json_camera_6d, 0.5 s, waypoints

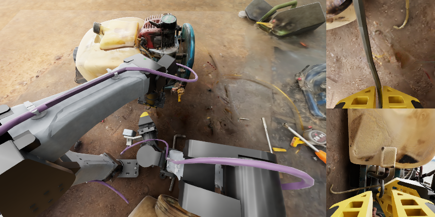R -75 31 463, -25 -86 44, -11 -42 -90, 16. L -51 -26 482, -11 21 97, 97 26 5, 3. Camera 557, 0 -39 -92
{"right": {"position": [-0.075, 0.031, 0.463], "rotation": [-0.962, 0.272, -0.010, -0.110, -0.422, -0.900], "gripper": 0.016}, "left": {"position": [-0.051, -0.026, 0.482], "rotation": [0.237, -0.944, 0.232, 0.965, 0.256, 0.055], "gripper": 0.003}}

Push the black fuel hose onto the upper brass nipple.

{"right": {"position": [-0.070, 0.031, 0.465], "rotation": [-0.971, 0.239, -0.016, -0.087, -0.417, -0.905], "gripper": 0.014}, "left": {"position": [-0.051, -0.026, 0.482], "rotation": [0.237, -0.943, 0.232, 0.965, 0.256, 0.055], "gripper": 0.000}}
